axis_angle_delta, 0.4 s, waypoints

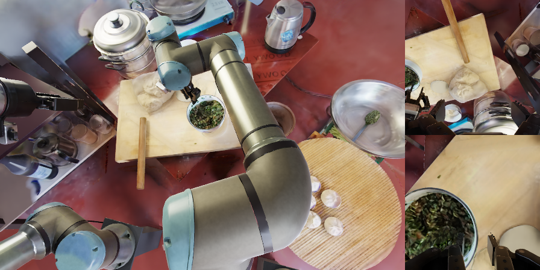R 580 132 144, -6 -11 -99, 49 87 -12, 35. L 370 370 410, 47 1 -88, 0 100 2, 87. Camera 181 -90 852, 34 19 -92, 22 -97 -12

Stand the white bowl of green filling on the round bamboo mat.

right position: -0.2 -0.3 -2.8; rotation: -0.86 -0.50 0.01 0.1
